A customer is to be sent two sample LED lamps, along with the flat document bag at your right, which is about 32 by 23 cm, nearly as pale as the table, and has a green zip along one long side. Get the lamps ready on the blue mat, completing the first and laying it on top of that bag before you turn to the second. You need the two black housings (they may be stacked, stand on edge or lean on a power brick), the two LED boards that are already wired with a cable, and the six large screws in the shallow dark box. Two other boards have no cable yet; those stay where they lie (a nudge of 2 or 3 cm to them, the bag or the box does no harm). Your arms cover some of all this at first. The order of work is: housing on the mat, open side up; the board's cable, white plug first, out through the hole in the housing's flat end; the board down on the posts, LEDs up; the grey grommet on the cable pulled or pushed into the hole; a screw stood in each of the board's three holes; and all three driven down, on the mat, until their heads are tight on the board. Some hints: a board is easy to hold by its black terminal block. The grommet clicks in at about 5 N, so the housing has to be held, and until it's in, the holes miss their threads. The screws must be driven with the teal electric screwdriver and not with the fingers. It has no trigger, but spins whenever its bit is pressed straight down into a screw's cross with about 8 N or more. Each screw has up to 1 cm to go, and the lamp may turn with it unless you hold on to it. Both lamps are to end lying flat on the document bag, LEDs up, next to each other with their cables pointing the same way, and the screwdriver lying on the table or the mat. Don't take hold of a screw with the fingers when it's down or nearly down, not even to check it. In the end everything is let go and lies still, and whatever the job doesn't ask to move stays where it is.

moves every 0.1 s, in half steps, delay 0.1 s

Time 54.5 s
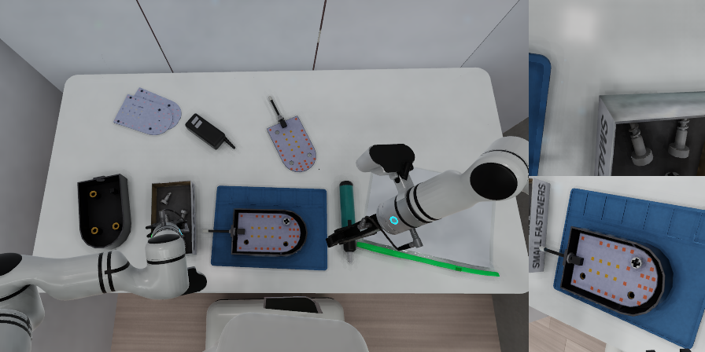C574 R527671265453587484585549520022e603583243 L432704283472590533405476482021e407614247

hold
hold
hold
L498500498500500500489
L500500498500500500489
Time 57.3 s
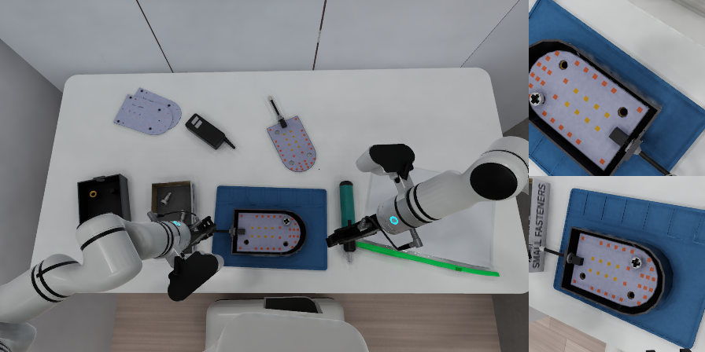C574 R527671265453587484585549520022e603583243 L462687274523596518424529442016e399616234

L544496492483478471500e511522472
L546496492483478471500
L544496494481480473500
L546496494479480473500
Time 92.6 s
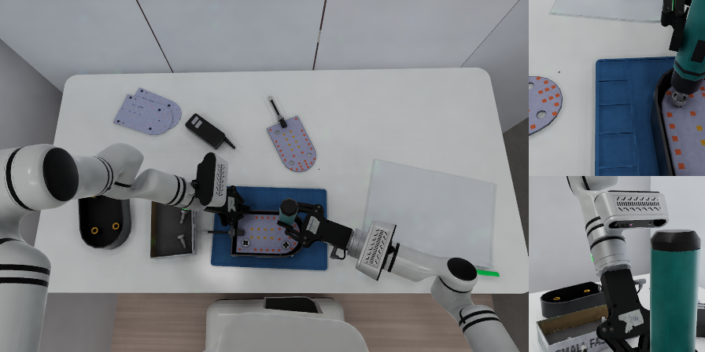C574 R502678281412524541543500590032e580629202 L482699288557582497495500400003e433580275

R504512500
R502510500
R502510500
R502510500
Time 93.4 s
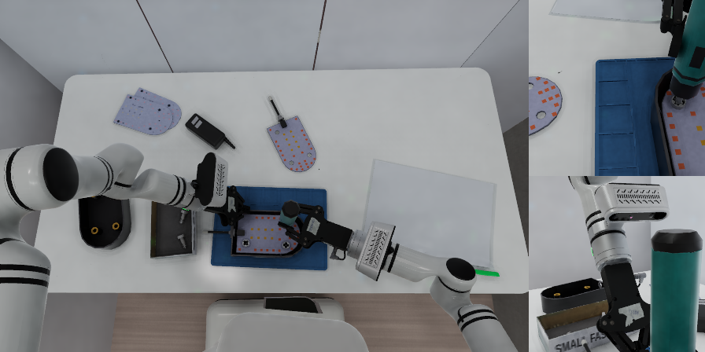C574 R502679280412524541542500591032e579629203 L482699288557582497495500400003e433580275

R502514500e508496508
R502516500
R502512500
R504514500
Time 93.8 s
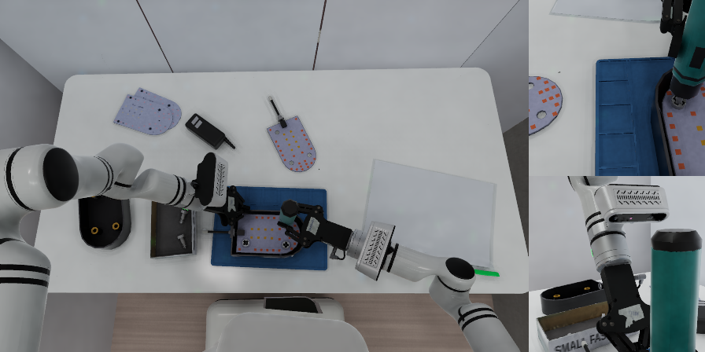C574 R502679281412523541542500591032e580628204 L482699288557582497495500400003e433580275

R504514500
R504514500
R504514498
R504514498
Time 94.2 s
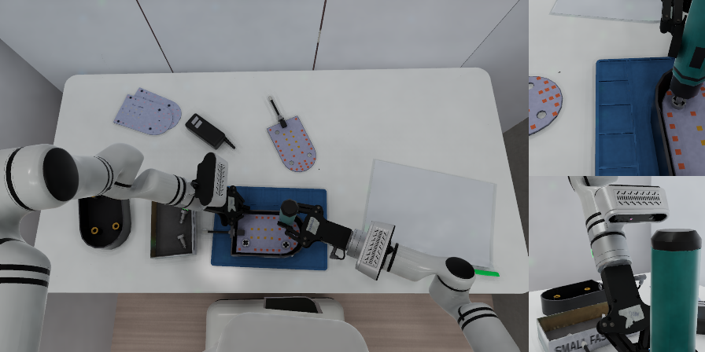C574 R502679281412523541542500591032e580628204 L482699288557582497495500400003e433580275

R504514498
R504514500
R504512500
R502486500
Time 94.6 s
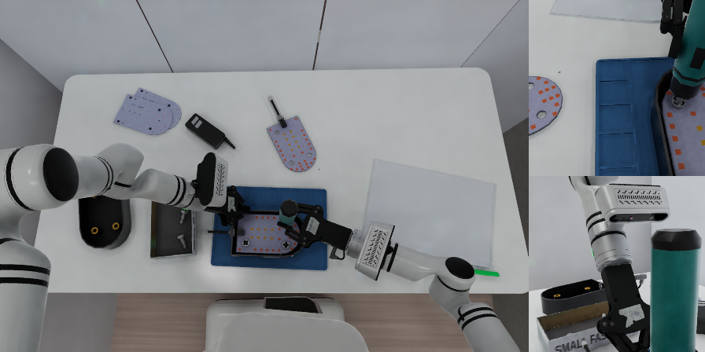C574 R502679281412523541542500591032e581628204 L482699288557582497495500400003e433580275

R500460500500500500490
R497462476502490500490
R494474462502484502490
R494486460500486502490
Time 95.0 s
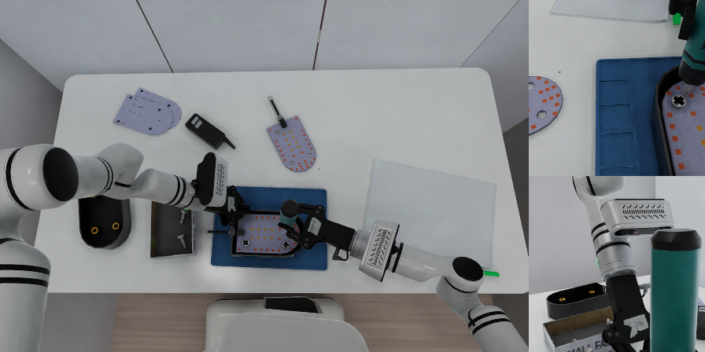C574 R502675278411524538539500592032e584626202 L482699288557582497495500400003e433580275

R495490480500492502490
R495494482500492502490
R495496480500492502490
R495498480500492502490e494504498
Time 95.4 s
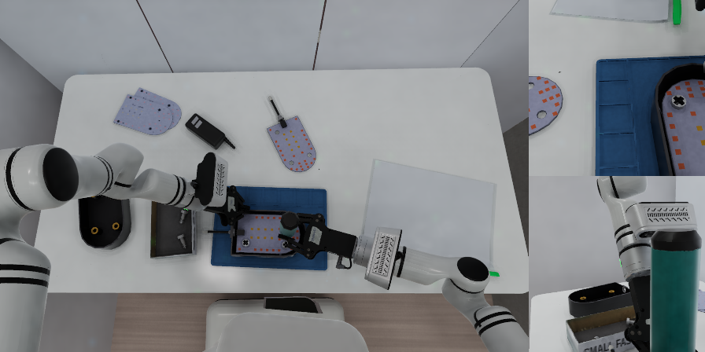C574 R501674273408524532533501594032e586625202 L482699288557582497495500400003e433580275

R495498482502494502490e492504498
R497496488500496502490
R497498486500494502490
R497498484500494502490
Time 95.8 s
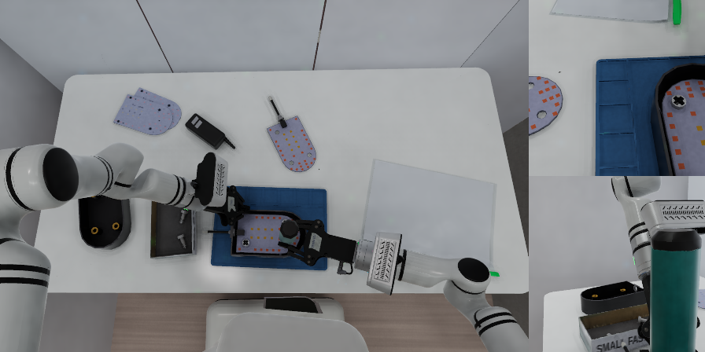C574 R501674269407524528529500596032e585625202 L482699288557582497495500400003e433580275

R497496488500496502490
R496496494
R498496498
R498496498
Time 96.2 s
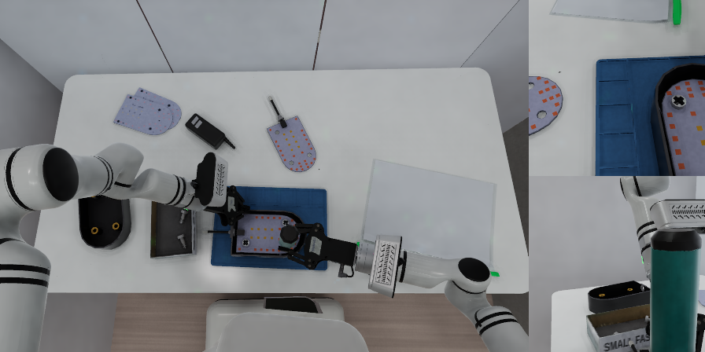C574 R501674267406524526527500596032e586625202 L482699288557582497495500400003e433580275

R496496498
R496496500
R498496500
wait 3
R500504500500498498490
R500510502502498496490
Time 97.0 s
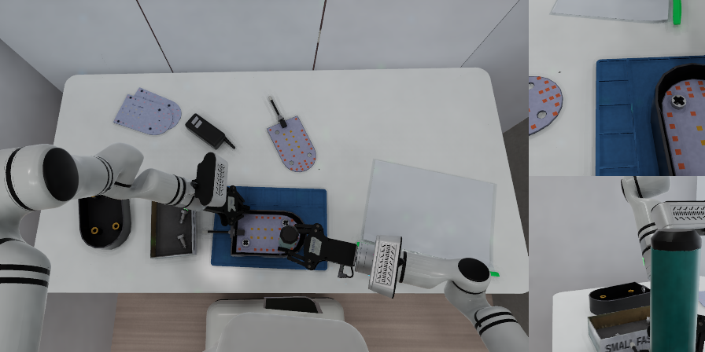C574 R501674267406523526527500596032e585625202 L482699288557582497495500400003e433580275

R502514500
R500516500
R500516500
R502514500498500498490
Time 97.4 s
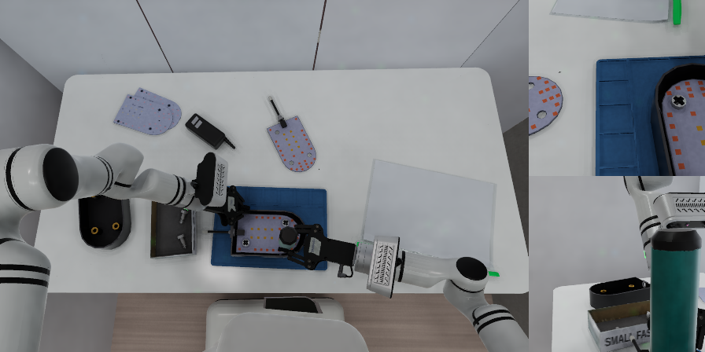C574 R501677267406525525526499597032e585626203 L482699288557582497495500400003e433580275

R504512500
R506512500498500496490
R506512500
R504510500
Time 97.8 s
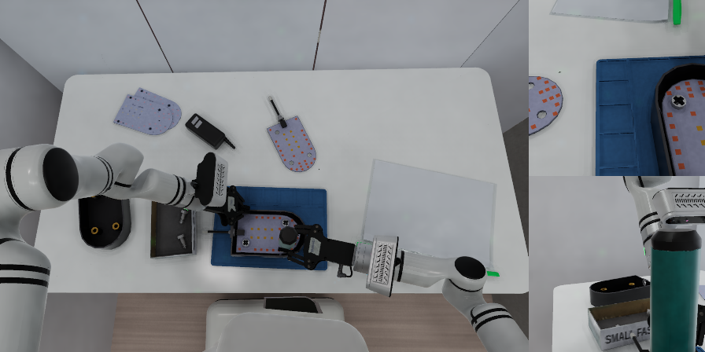C574 R501678267406525525526500597032e585626204 L482699288557582497495500400003e433580275

R504510500
R504510500
R506510500
R504510500
R504510500
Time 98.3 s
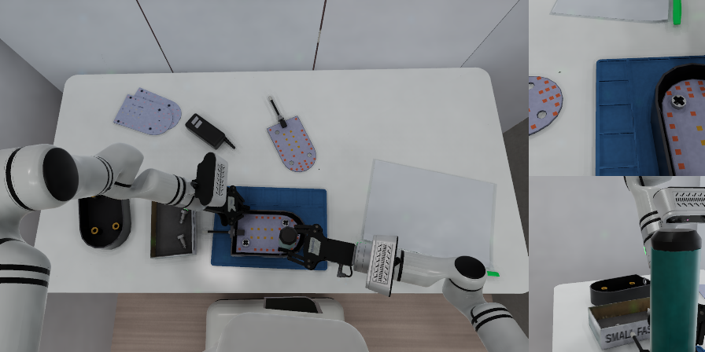C574 R501678267407526525526500597032e585626204 L482699288557582497495500400003e433580275

R502506500
R502506500
R500504500
R500504502
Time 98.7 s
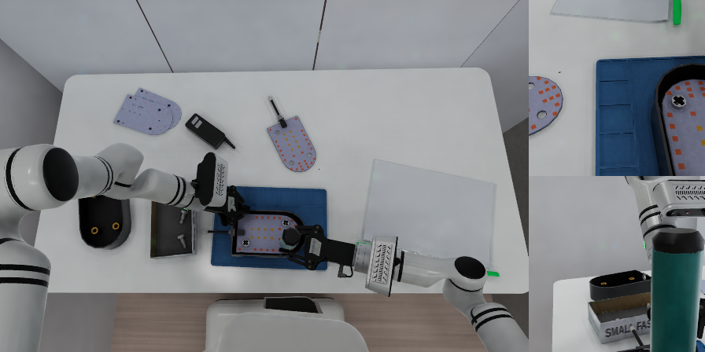C574 R501680267407527525526500597032e585626204 L482699288557582497495500400003e433580275

R500504502
hold
R500504500
R500506502
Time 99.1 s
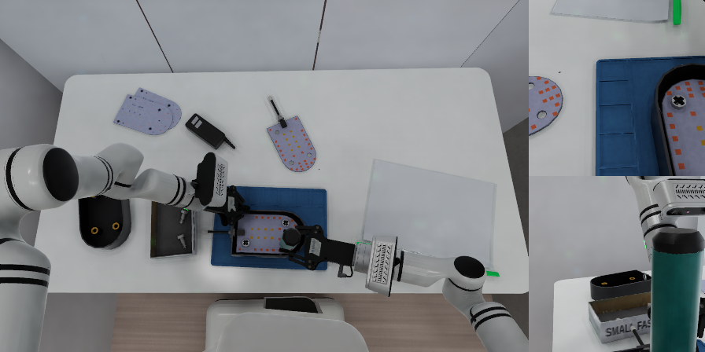C574 R501680267407526525526500597032e584626204 L482699288557582497495500400003e433580275

R500508502
R500510502
R500510502
R502510502
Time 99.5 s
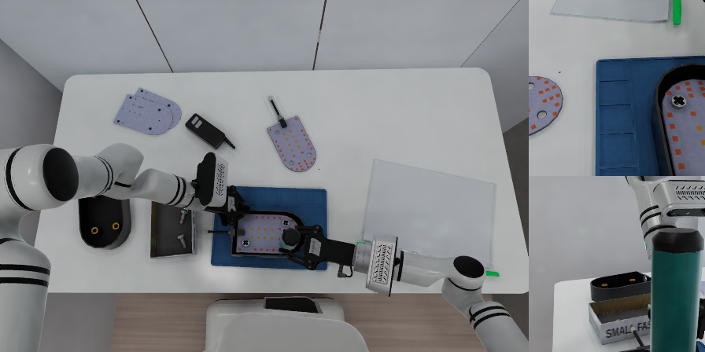C574 R501680267406525525526500597032e584626205 L482699288557582497495500400003e433580275

R502510502
R502510502
R502510502
R502510500
R502510500
R502510502
R502510502
R502510500
R502510500
R500486500
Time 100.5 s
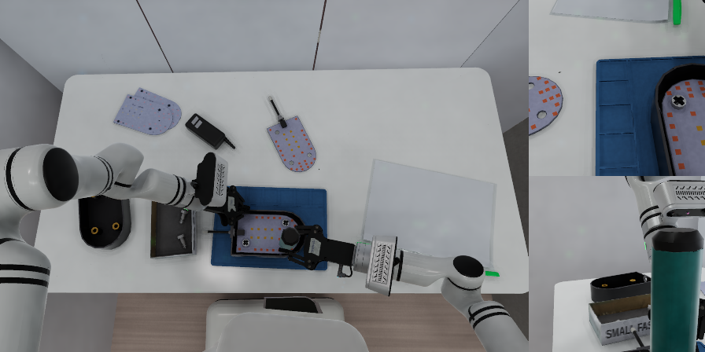C574 R501680267406525525525500597032e584626205 L482699288557582497495500400003e433580275

R500464500500500500490
R486460499
R466462500
R442472501
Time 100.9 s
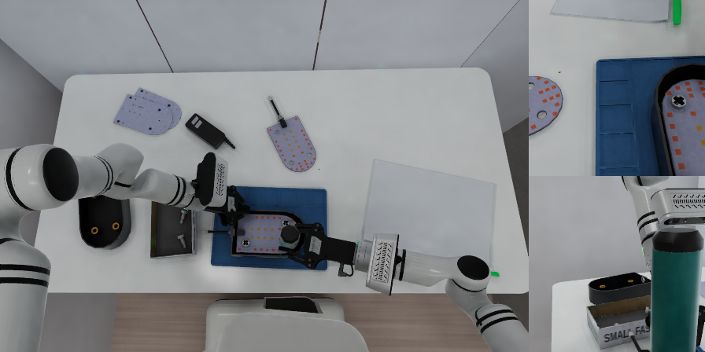C574 R500676268407527525526500597032e586625203 L482699288557582497495500400003e433580275

R430482503
R448486500e472516497
R456484500502500506490e472516495
R456486504502502506490
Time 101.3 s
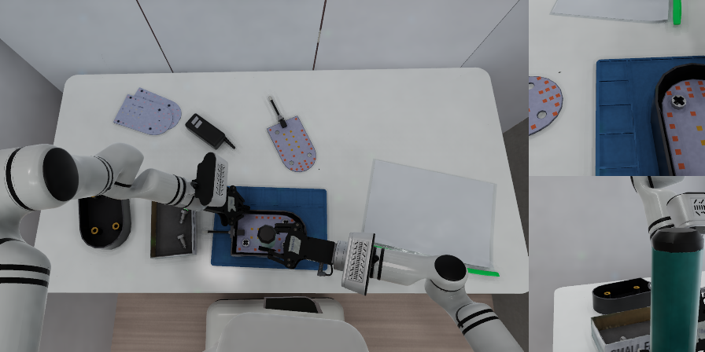C574 R490675268407527525526500597032e582627203 L482699288557582497495500400003e433580275

R454486500
R464486500
R470488501
R472490501
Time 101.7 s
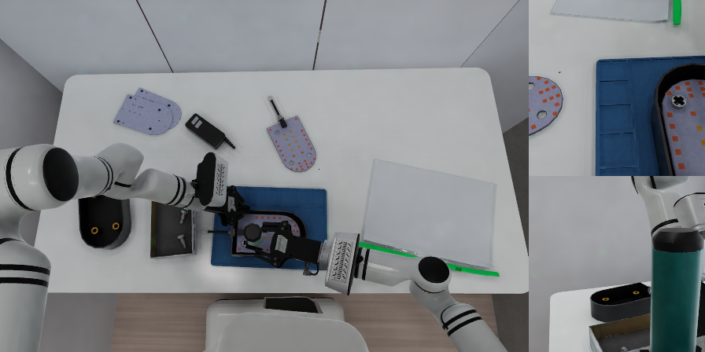C574 R484675269407526526527499596032e579629203 L482699288557582497495500400003e433580275

R476490499
R478492499
R478492499
R478492499
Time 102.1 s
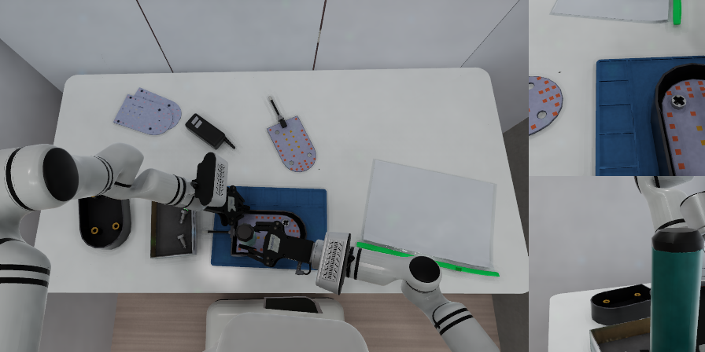C574 R480675269407526526527499596032e577630203 L482699288557582497495500400003e433580275

R480492499500500504490
R484490499
R490490498e506498504
R494490498e508496504
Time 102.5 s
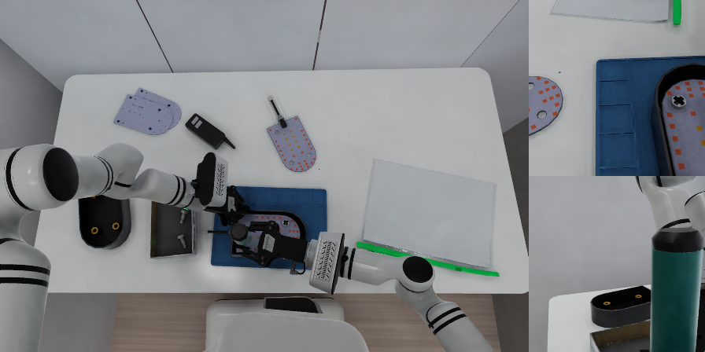C574 R478675270407526526527500596032e576630204 L482699288557582497495500400003e433580275

R494492496
R494490498
R494490498
R494492500
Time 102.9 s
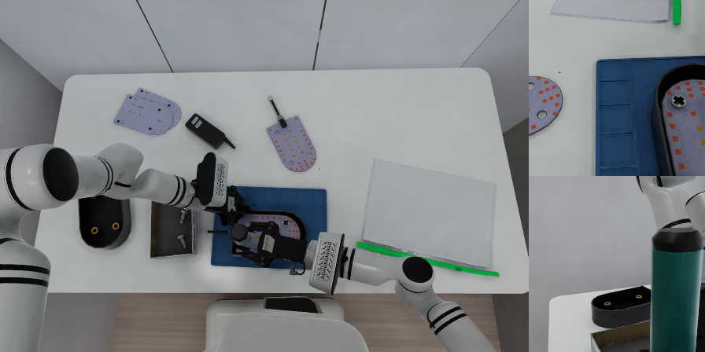C574 R478675269407526526527500596032e577630204 L482699288557582497495500400003e433580275

R496494500
R498496500
hold
hold
